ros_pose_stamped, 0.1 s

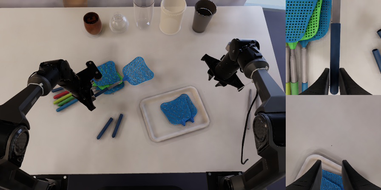R 361 -275 104, 5 5 -100, -70 -71 -8, 25. L 314 176 71, 2 -24 -97, -85 -52 11, 13. Camera 2 -7 858, 38 -1 -93, -1 -100 0
right_pose: {position: {x: 0.3607, y: -0.2750, z: 0.1043}, orientation: {x: -0.925, y: 0.378, z: -0.015, w: 0.035}}
right_gripper: {position: 0.0253}
left_pose: {position: {x: 0.3141, y: 0.1760, z: 0.0707}, orientation: {x: 0.870, y: -0.478, z: 0.067, w: 0.101}}
left_gripper: {position: 0.0134}

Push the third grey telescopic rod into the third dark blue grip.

right_pose: {position: {x: 0.3502, y: -0.3326, z: 0.0901}, orientation: {x: -0.959, y: 0.284, z: -0.004, w: 0.020}}
right_gripper: {position: 0.0263}
left_pose: {position: {x: 0.3064, y: 0.2497, z: 0.0659}, orientation: {x: 0.882, y: -0.450, z: 0.077, w: 0.119}}
left_gripper: {position: 0.0000}
